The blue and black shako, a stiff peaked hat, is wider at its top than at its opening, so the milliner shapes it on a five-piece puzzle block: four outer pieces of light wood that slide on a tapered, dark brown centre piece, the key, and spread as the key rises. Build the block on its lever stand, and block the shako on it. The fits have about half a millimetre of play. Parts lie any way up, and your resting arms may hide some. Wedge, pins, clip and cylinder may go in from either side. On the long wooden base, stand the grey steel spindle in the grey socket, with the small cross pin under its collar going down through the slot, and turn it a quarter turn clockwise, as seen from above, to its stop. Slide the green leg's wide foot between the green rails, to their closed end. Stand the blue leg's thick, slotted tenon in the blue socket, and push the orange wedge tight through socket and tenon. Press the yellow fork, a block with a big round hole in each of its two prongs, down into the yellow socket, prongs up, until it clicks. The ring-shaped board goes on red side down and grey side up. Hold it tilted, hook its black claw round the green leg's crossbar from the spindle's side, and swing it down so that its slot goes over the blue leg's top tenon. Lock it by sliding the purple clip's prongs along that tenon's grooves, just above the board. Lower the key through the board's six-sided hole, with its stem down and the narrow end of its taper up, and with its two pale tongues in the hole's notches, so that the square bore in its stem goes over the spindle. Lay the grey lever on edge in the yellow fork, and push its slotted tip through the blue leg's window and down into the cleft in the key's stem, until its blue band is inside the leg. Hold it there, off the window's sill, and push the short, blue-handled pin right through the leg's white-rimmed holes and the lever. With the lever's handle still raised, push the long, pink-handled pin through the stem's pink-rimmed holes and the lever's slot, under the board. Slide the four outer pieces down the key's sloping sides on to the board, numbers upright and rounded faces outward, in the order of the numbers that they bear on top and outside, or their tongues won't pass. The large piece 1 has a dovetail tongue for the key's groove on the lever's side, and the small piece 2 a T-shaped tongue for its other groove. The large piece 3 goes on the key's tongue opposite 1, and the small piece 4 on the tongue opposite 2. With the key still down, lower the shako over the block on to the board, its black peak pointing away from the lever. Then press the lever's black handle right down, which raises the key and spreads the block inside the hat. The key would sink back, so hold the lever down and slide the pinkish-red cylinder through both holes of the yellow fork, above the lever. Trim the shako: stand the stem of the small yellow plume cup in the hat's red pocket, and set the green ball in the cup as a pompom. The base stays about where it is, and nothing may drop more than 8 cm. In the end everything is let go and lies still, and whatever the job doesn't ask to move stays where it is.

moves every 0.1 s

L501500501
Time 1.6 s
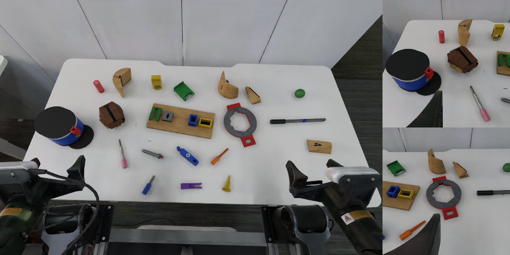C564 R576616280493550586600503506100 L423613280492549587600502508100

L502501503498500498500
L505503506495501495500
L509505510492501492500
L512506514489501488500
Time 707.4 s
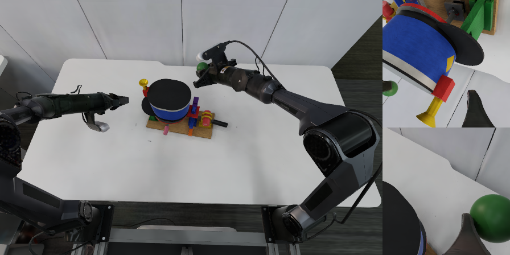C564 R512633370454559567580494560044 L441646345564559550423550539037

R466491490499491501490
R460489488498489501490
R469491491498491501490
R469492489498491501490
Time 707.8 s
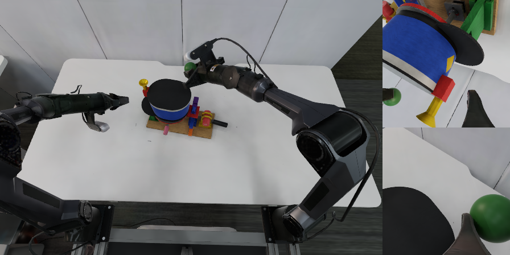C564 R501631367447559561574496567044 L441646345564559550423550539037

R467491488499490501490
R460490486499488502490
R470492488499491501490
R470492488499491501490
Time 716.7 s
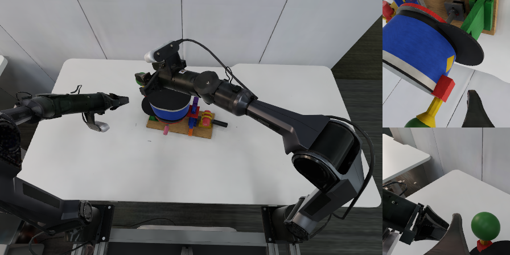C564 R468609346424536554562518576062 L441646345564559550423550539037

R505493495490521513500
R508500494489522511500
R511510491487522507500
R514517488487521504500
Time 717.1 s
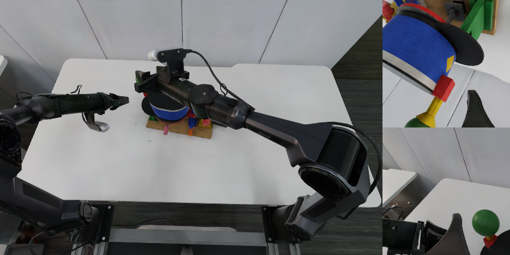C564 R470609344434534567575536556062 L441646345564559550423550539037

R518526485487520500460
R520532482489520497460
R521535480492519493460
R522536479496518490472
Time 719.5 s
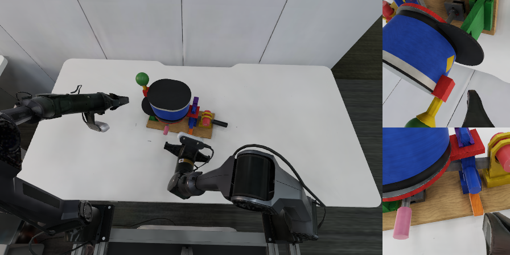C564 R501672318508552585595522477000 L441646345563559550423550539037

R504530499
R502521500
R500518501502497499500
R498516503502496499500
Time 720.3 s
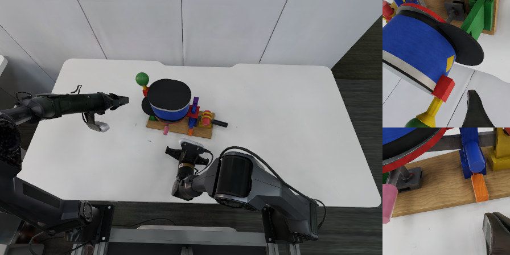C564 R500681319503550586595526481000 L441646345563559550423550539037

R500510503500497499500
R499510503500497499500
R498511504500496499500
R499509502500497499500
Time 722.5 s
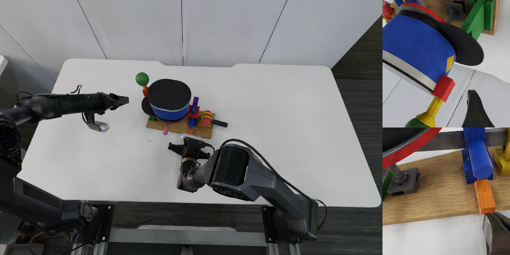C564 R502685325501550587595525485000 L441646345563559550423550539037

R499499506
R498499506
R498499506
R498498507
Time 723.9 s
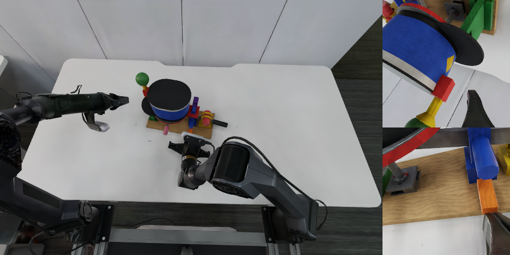C564 R501686327499552586596525486000 L441646345563559550423550539037

R501495507
R501495506
R501495507
R501495507
R501495506
R501495506
R499496497
R498497490
R497497488
R497489485
R494482481
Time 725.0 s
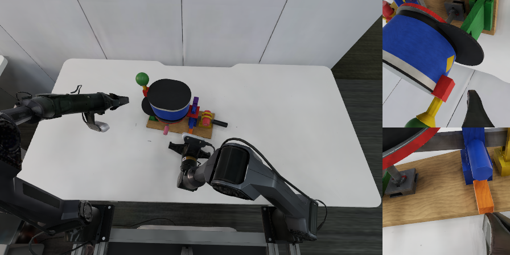C564 R502685325501551586595526484000 L441646345563559550423550539037

R493481480501499501530
R495482482500498499530
R498489486500499499520
R499495489
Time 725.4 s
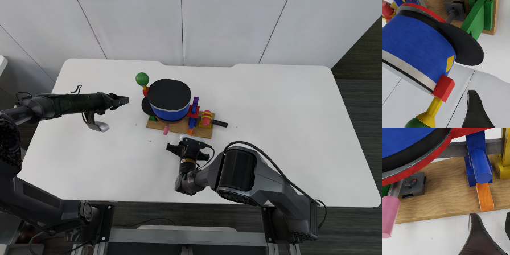C564 R501680322501550587595526484029 L441646345563559550423550539037

R499498491
R498498492
R498498492
R498498492
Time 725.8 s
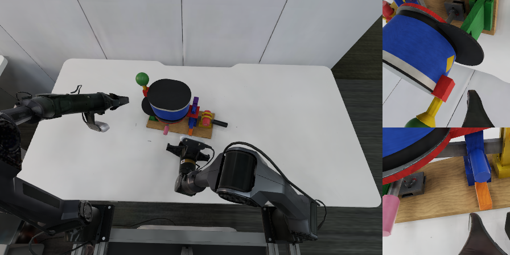C564 R501680322501550586595526484029 L441646345563559550423550539037

R498498494
R499499496
hold
hold
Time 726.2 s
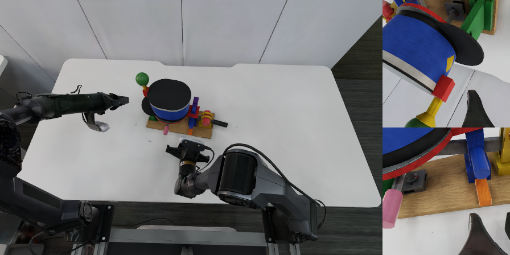C564 R500680320500550586595526485029 L441646345563559550423550539037

hold
hold
hold
hold
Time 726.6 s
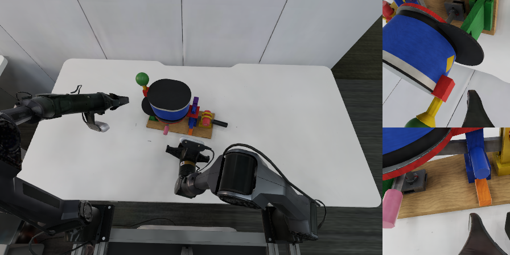C564 R500680320500550586595526485029 L441646345563559550423550539037

hold
hold
hold
hold
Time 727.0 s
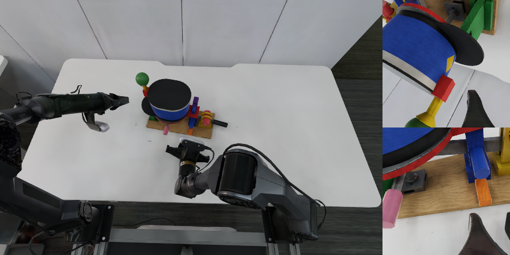C564 R500680320500550586595526485029 L441646345563559550423550539037

hold
hold
hold
hold
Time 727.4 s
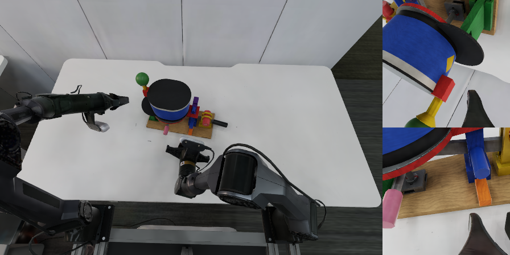C564 R500680320500550586595526485029 L441646345563559550423550539037

done
